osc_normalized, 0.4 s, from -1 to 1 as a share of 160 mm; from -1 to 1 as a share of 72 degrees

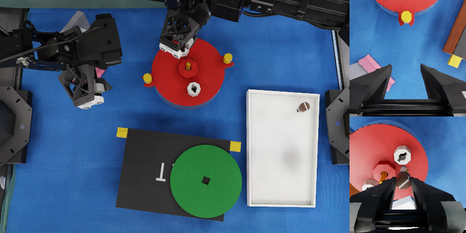R 173 -24 159, -1 -2 -100, 86 -51 0, 19. L 81 153 169, 10 -36 -93, -97 -25 0, 41. Camera -141 -7 792, 21 2 -98, 1 -100 -2

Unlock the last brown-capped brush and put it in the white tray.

[-0.306, -0.552, -0.057, -0.012, -0.003, 0.014, 1.00, 0.000, 0.000, 0.000, 0.000, 0.000, 0.000, -0.20]
